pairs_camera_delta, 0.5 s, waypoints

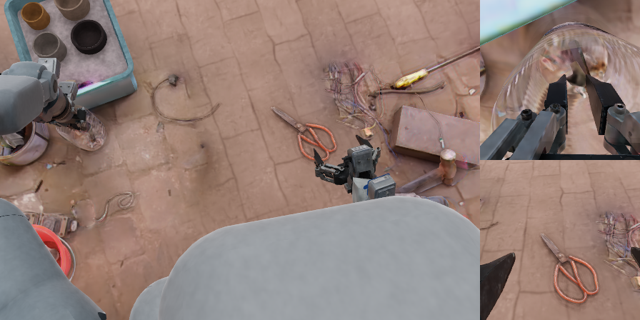R 215 -40 988, -24 -64 73, 95 -29 5, 101. L -421 -86 1157, 0 21 98, 100 0 0, 18. Camera 1189, 0 -21 -98

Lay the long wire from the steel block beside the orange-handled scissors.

L: position x=-2 y=+3 z=+5 rotation rx=-0.1 ry=+0.0 rz=+0.1 grip=+15
